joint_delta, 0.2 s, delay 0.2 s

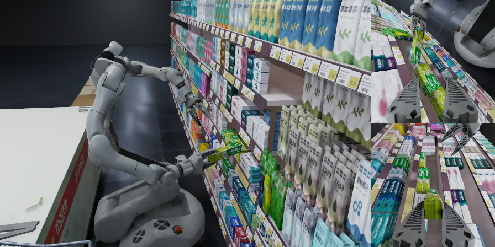R joints -99 -34 4 -92 -68 31 -29, 348 -222 661, 86 51 1, 1 -3 100, 56. L joints 42 78 38 -139 15 9 -50, 350 82 754, 47 -48 -74, -51 54 -67, 84. Camera -47 -1754 1419, 14 93 -34, 99 -15 0

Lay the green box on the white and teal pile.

R609503487616508483495490 L518494488502503497496501
